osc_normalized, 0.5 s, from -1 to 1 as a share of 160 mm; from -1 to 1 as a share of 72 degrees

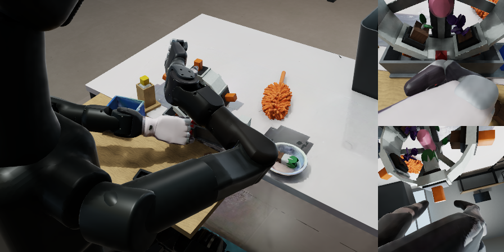R 534 37 275, 84 -1 -54, 16 96 22, 39, tips -14 85 168, -12 137 176, -20 99 121, -39 101 117, -57 106 111. L 497 26 39, 77 7 -64, 9 -100 -1, 19, tips 8 103 163, 7 145 175, 24 114 117, 31 107 108, 55 106 110. Camera -214 -485 834, 62 44 -65, 57 -82 -2

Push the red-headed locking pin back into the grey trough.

[-0.196, -0.389, -0.094, 0.401, 0.289, 0.111, -0.10, 0.000, 0.000, 0.000, 0.000, 0.000, 0.000, 0.000, 0.000, 0.000, 0.000, 0.000, 0.000, 0.000, 0.000, 0.000, 0.007, -0.008, -0.002, -0.002, 0.005, -0.006, 1.00, 0.000, 0.000, 0.000, 0.000, 0.000, 0.000, 0.000, 0.000, 0.000, 0.000, 0.000, 0.000, 0.000, 0.000, 0.000]
